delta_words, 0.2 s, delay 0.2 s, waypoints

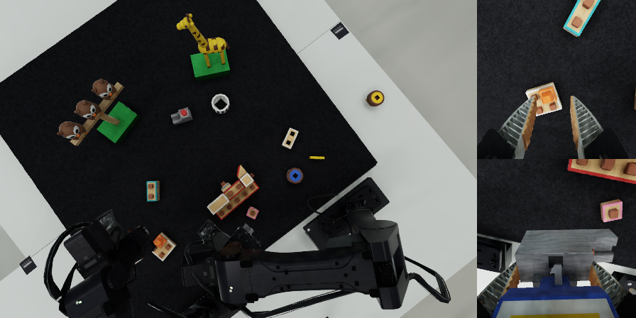R -3 677 -201, 2 99 -16, 65 11 76, 63. L -258 661 -164, -11 99 13, 84 2 54, 32. Camera 833, 0 100 6, 100 0 0

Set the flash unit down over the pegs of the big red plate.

R left 30 down 5 away 65 tipaway 7 cw 10 tipleft 2 close 21 L right 1 down 1 tipaway 0 close 1
